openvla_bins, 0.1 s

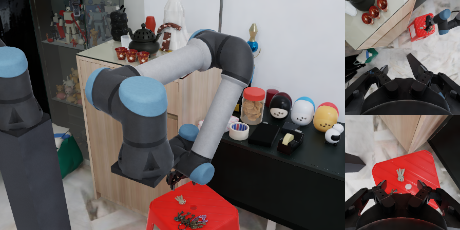R 45 288 1475, -6 79 61, 93 -17 31, 85. L -356 -377 1321, -1 89 46, 36 43 -83, 85. Camera 1048, 0 -88 -48

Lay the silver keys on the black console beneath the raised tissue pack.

128 128 128 128 128 128 255 128 128 128 128 128 128 255
